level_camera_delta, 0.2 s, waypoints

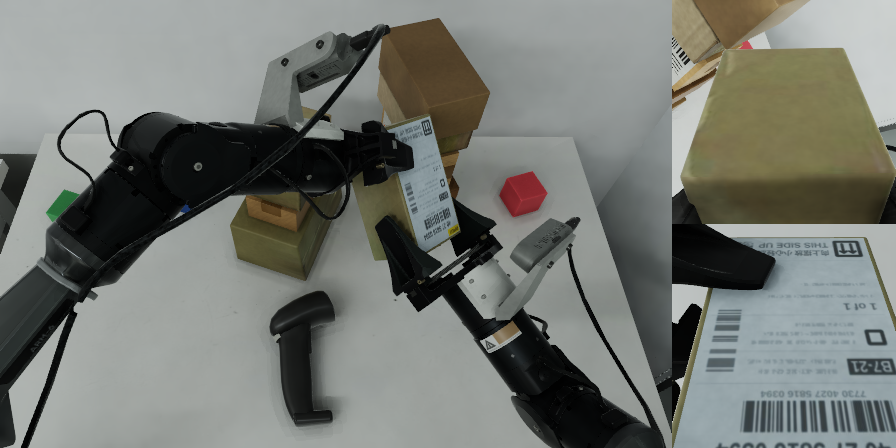R 95 468 320, -59 -26 77, 67 37 64, 93. L 53 423 353, 73 53 42, 67 -67 -31, 57. Camera 779, 2 83 55, 100 -3 0

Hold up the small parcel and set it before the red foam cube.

R497503501499499498458 L501499500500500500460
